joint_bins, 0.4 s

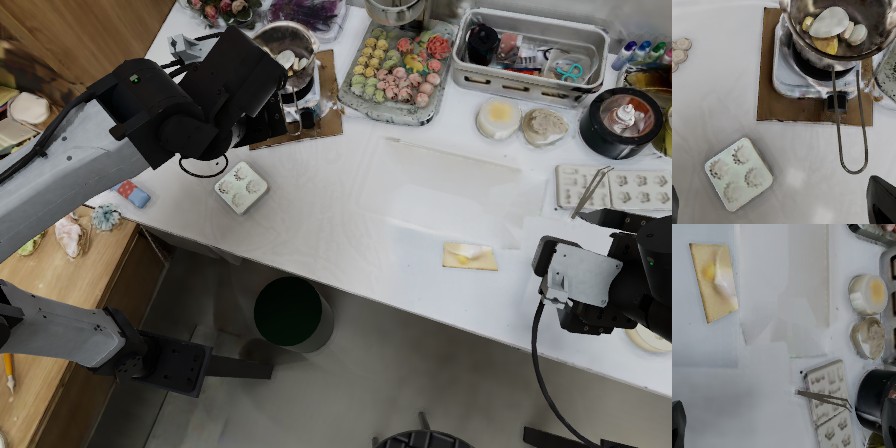R joints 42 66 49 -32 3 -51, 245 -191 163, 51 39 -76, 85 -8 53, 97. L joints -35 92 85 -63 -33 -54, 343 273 219, 56 28 -78, 43 -90 -1, 94. Camera 47 -5 742, 30 19 -94, 22 -97 -12

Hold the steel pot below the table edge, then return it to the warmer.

128 127 128 128 128 128 254 129 121 129 120 128 129 254
